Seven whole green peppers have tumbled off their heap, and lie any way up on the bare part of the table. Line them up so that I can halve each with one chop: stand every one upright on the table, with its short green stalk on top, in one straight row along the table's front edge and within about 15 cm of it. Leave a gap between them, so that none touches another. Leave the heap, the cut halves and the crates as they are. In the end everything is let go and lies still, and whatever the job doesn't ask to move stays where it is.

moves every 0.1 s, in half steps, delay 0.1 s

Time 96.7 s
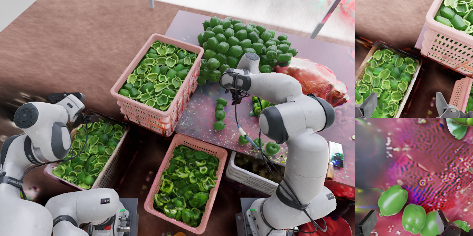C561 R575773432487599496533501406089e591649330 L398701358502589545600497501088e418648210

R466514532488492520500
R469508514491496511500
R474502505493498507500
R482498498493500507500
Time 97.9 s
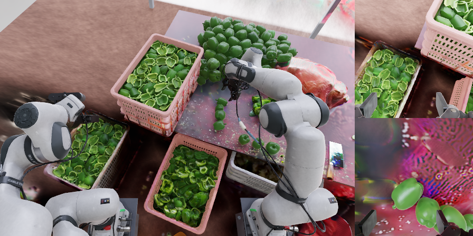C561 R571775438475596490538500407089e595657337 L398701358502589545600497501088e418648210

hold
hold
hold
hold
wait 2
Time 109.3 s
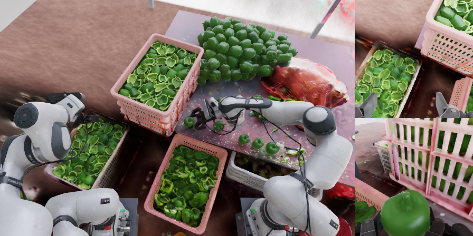C561 R510789397413548485482498598063e641693343 L398701358502589545600497501088e418648210

R495512509
R495510509
R495512509504502500526
R495510507504502500526
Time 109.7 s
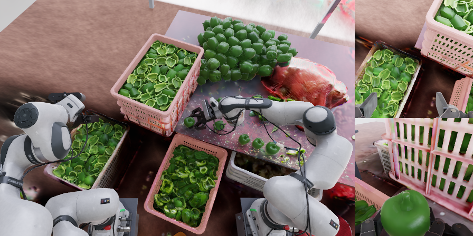C561 R510790398413548486482497598063e641693343 L398701358502589545600497501088e418648210

R496508502502500500526
R498506498500500500518
R508494499500500500509
R516484502
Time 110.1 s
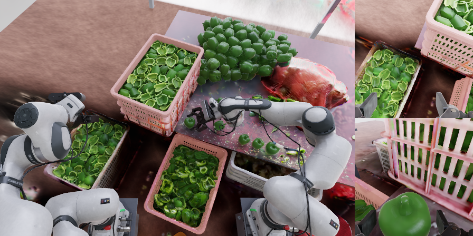C561 R510790398413548486483496598089e641694343 L398701358502589545600497501088e418648210

R535462504
R551442506
R561430503
R568426492
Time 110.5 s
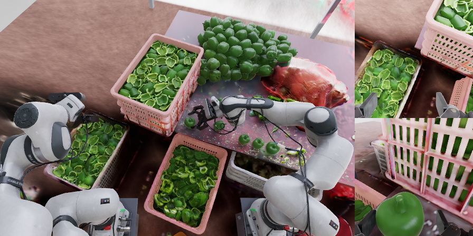C561 R512787400413547489484495599089e643693341 L398701358502589545600497501088e418648210

R580440482497494490492
R592454475496494482492
R621468470497492472495
R645476465498492462500
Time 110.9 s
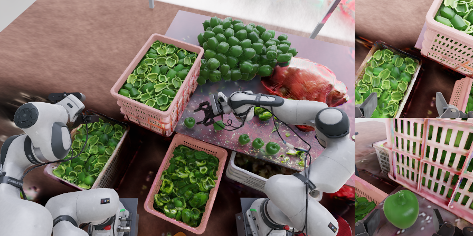C561 R522780402413549489484493598081e648686336 L398701358502589545600497501088e418648210

R673478461499490454500
R693482459498490448500
R692486457498492448500
R684488458496494448500
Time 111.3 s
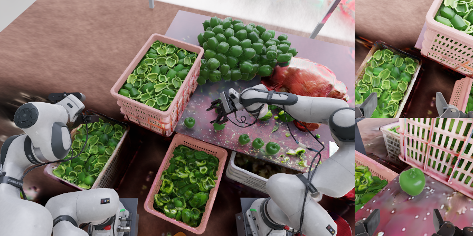C561 R544777402422562487479493598081e652672329 L398701358502589545600497501088e418648210

R648492458495494456500
R616494462494496464500
R573496467495498474500
R545498471494500483500
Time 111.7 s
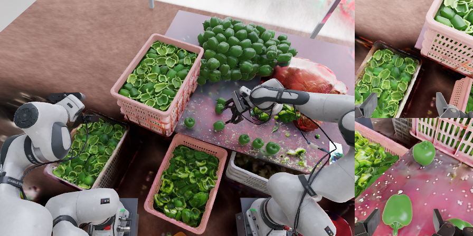C561 R564775400434574487476496597081e651659321 L398701358502589545600497501088e418648210

R527500471492500487500
R519500474493500491500
R517500476493500491500
R518500478493500493500
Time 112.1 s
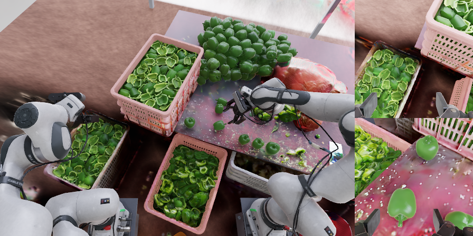C561 R566775399437576486475497597081e649656319 L398701358502589545600497501088e418648210

R516498482495500493500
R513498488497500494500
R507498493
R502498496
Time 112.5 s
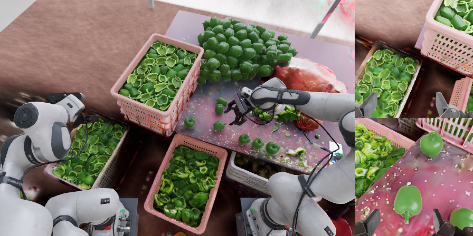C561 R568775397440578484475500597081e648654319 L398701358502589545600497501088e418648210

R500500500
hold
R496500502
R496500502
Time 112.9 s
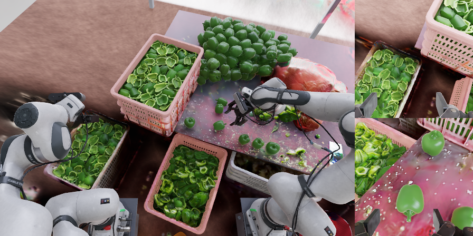C561 R569775396440579484475501597081e647653318 L398701358502589545600497501088e418648210

R496500502
R496500502
R496500502
R496500502
R496500502
R496500502
R496500502
R496500502
R496500502
R498498504
R498498504
R498498504
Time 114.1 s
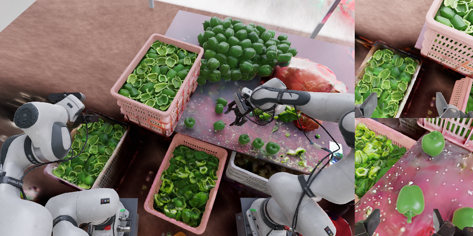C561 R568775396440578484475501597081e648653318 L398701358502589545600497501088e418648210

R498498504
R498498504
R498498504
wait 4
R492514497
R483526496
R469554492
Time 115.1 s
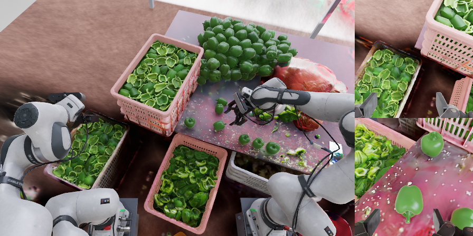C561 R568775396439578484475500597081e648654319 L398701358502589545600497501088e418648210

R456578489
R450592486
R448596484
R458582487
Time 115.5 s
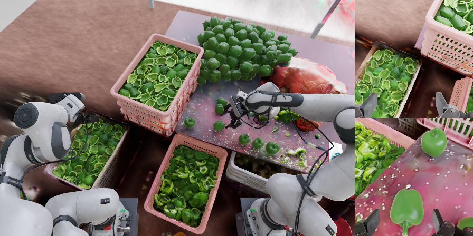C561 R562784395439577484474500597081e647659324 L398701358502589545600497501088e418648210

R471566489
R485544496
R496526502
R503516506499504494500
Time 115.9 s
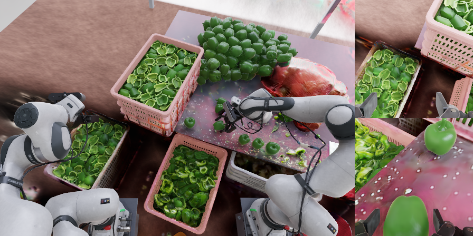C561 R556792393438577483474500597081e646664329 L398701358502589545600497501088e418648210

R507512505499504494500
R506512503499502494500
R504512502499502494500
R504512502499502494460
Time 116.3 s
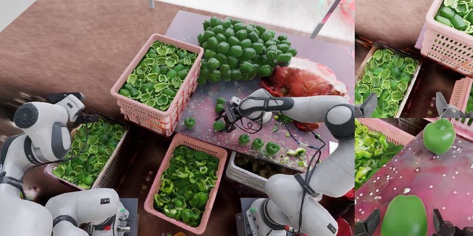C561 R556793393438577484474499597081e646665329 L398701358502589545600497501088e418648210

R502510502499502494460
R502506500500502496460
R502504500500502498460
R504502500500502498460
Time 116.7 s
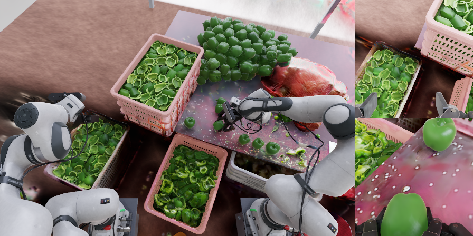C561 R556794393439578484475500597058e645665330 L398701358502589545600497501088e418648210

R504502500500500498460
R504488500500500498460
R504474500
R502446500502504496490
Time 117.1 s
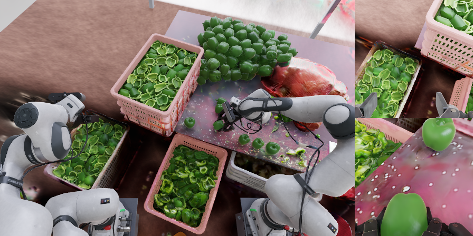C561 R556794393439578484475500597058e645664329 L398701358502589545600497501088e418648210

R500418498502510496490
R491402495503528488490
R490398487502546480490
R489422477500568468490
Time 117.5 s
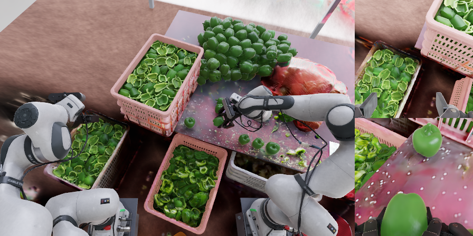C561 R555786397440580491484499599058e642659327 L398701358502589545600497501088e418648210

R490446469495582460490
R492472465491590455490
R496490468488590453490
R506488479491568461490
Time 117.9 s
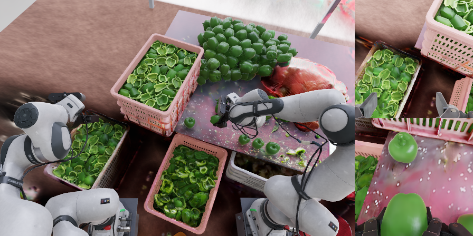C561 R550780396453588509523503597058e627644321 L398701358502589545600497501088e418648210

R507484489490564467490
R513482494491554477490
R513492492487560477490
R511498489488550481490
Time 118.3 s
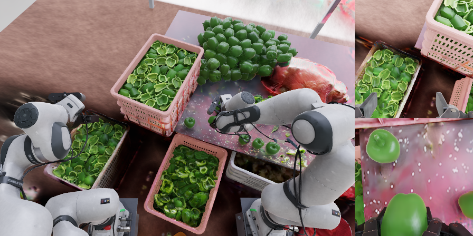C561 R548779395472595517552500585058e603635316 L398701358502589545600497501088e418648210

R502506484479564478490
R494510481471578477490
R490514483463592476490
R486516484457598477490
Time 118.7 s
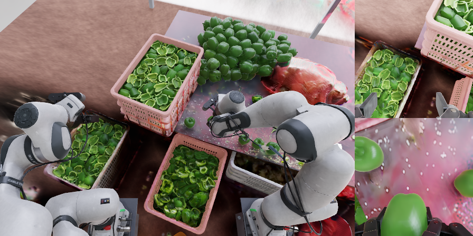C561 R547779394487598516577500564058e592634312 L398701358502589545600497501088e418648210

R486518488453600481490
R489526491452600484490
R489536491448600490490
R485544490445602496490
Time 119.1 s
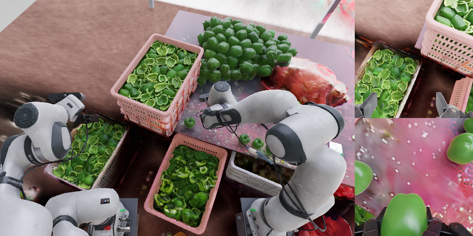C561 R543777393499600501598501518058e585635312 L398701358502589545600497501088e418648210

R478546488446600504490
R472544487445600511490
R470540485448600518490
R470536483448600524490
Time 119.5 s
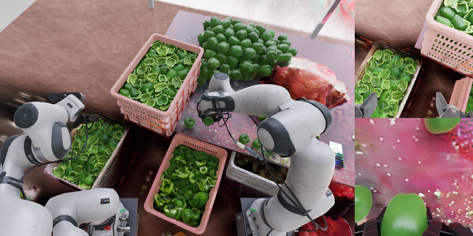C561 R540780393492598481594502467058e583641319 L398701358502589545600497501088e418648210

R468532482451600530490
R463526480454598534490
R461522478460596539490
R461520476465594540490
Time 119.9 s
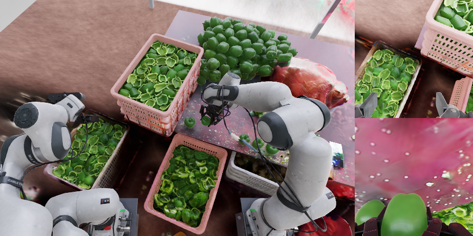C561 R536783394466591475565503424058e586644324 L398701358502589545600497501088e418648210

R467520474472584538490
R475520473478572533490
R481516472485552526490
R487512473488534520490e514498500
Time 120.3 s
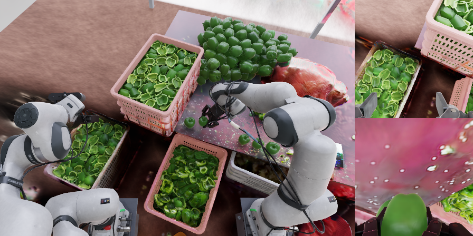C561 R531784395443580485528502404058e591645326 L398701358502589545600497501088e418648210

R491506475493518513490e508498499
R493504479495508509490
R495504478497504506490
R495502478497502506490
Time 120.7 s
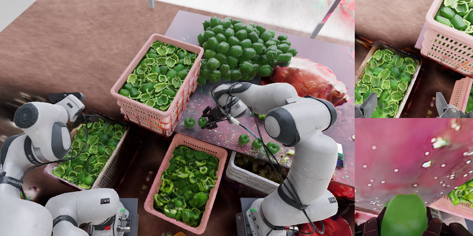C561 R531785394438577489518501402058e592645326 L398701358502589545600497501088e418648210

R497502478497502506490
R498502480497500506490
R498500484
R499496490
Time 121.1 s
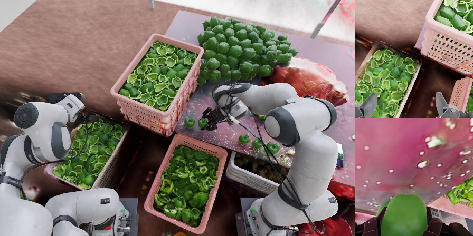C561 R530786392437576489517500402058e592645326 L398701358502589545600497501088e418648210

R500494496
R500494500
R500494500
hold
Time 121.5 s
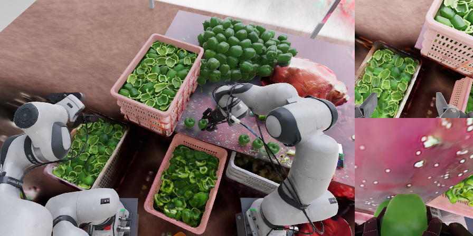C561 R530786391435575488517500402058e593645326 L398701358502589545600497501088e418648210

hold
hold
hold
hold
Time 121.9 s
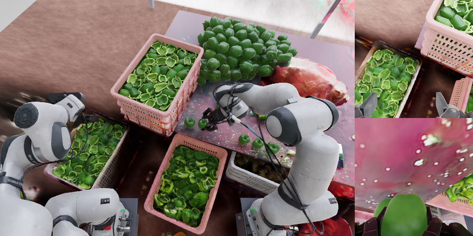C561 R530785391435575488518500402058e593645326 L398701358502589545600497501088e418648210

hold
R500508500502500498490
R500516500
R498526502506500499490
R498538502508502499490
R500544504506502497490
R501548506
R501540508
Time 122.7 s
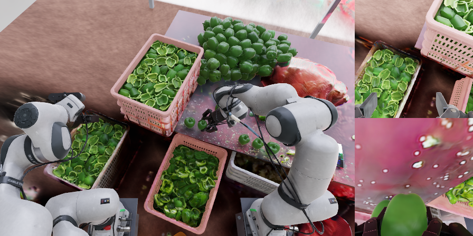C561 R530788390435575489518502402058e593645327 L398701358502589545600497501088e418648210

R499532512
R500524516
R498520518
R498518518
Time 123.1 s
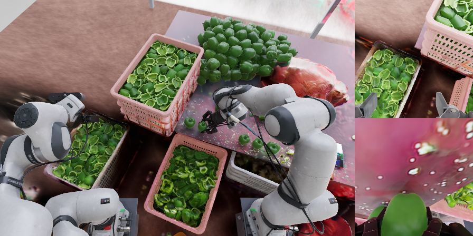C561 R530790389435575489518501402058e592646328 L398701358502589545600497501088e418648210

R498520518
R498518514504502500531
R497514510502502500531
R499510506502500500531
